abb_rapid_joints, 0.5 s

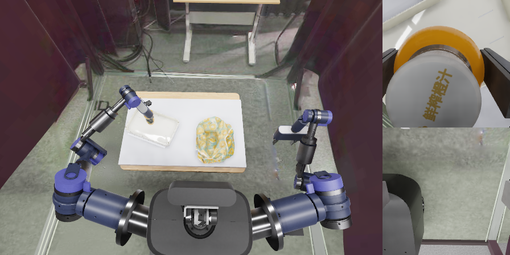R joints 117 -69 -67 -106 14 138 -5, 411 -475 185, 2 1 -100, 1 -100 -1, 90. L joints 40 63 -51 -86 -50 96 -3, 591 302 185, 17 -18 -97, -73 -68 -1, 60. Camera -122 16 1380, 46 2 -89, 2 -100 -1
T_ROB_R: MoveAbsJ [117.0,-68.9,-66.9,-106.5,14.1,138.2,-4.6], vmax, fine, tool0;
T_ROB_R: g_MoveTo 89.6;
T_ROB_L: MoveAbsJ [40.5,63.2,-51.2,-85.9,-49.6,95.6,-3.4], vmax, fine, tool0;
T_ROB_L: g_MoveTo 60.3;

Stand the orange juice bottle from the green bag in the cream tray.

T_ROB_R: MoveAbsJ [117.0,-68.8,-66.8,-106.3,14.2,138.1,-4.7], vmax, fine, tool0;
T_ROB_L: MoveAbsJ [42.7,63.7,-51.7,-85.0,-47.6,93.8,-2.3], vmax, fine, tool0;
T_ROB_L: g_MoveTo 19.8;
